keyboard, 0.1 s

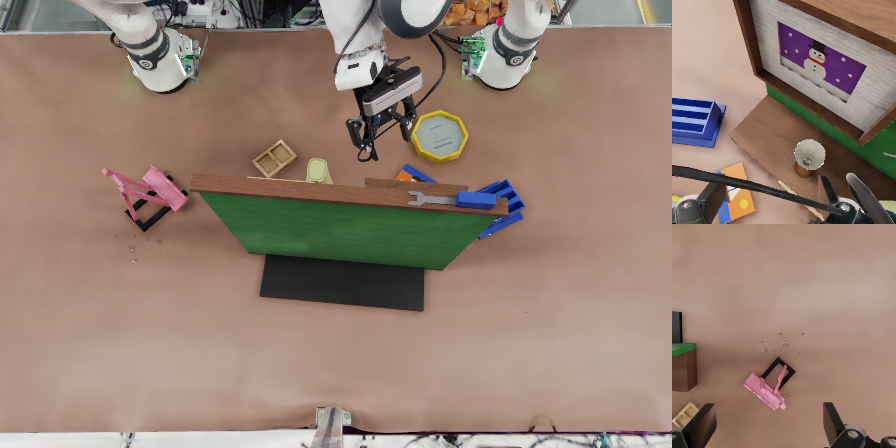R -578 535 276, 2 100 2, -100 2 3, 85. L 103 744 434, 33 82 -48, -85 3 -53, 75. Camera 1042, -1 94 34, 100 2 0

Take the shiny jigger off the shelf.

L> a5 f4 s1
